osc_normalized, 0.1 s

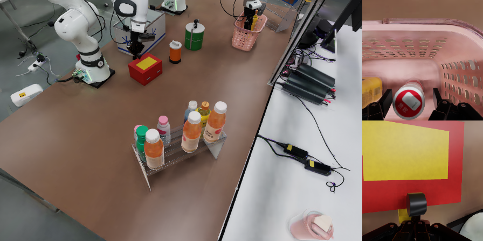R 158 -347 93, -4 -32 -95, -18 -93 33, 0. L 690 308 120, 24 0 -97, 2 -100 0, 66. Camera 867 -1152 877, -24 54 -81, 88 47 5

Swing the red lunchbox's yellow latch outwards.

[-0.009, 0.001, -0.004, 0.000, 0.000, 0.000, 0.99, 0.002, -0.001, 0.058, 0.000, 0.000, 0.000, -0.50]
